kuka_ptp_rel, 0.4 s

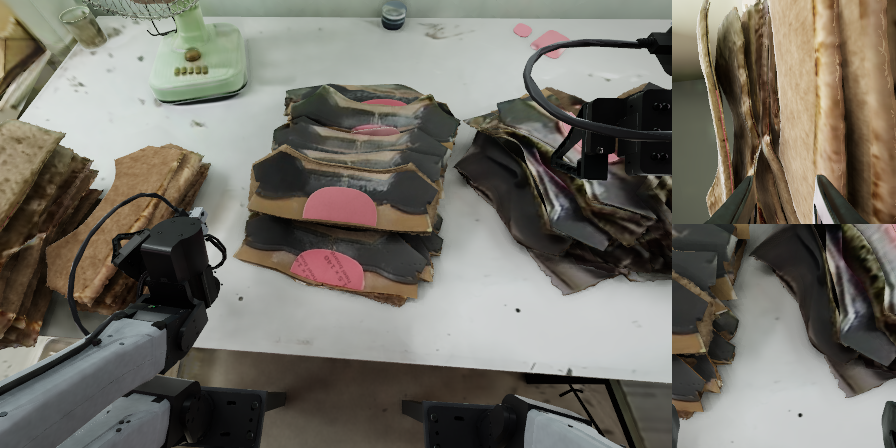R joints -12 77 98 -83 -6 -11, 280 -270 299, 47 1 -88, 1 -100 -1, 98. L joints -4 67 9 27 -64 64, 237 362 108, 45 87 -22, -14 -18 -97, 29. Camera 54 0 552, 47 5 -88, 6 -100 -2

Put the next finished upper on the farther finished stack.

L: PTP_REL {A1 0.24, A2 9.10, A3 -2.37, A4 11.25, A5 0.12, A6 -0.20}
L: GRIP(30.1)
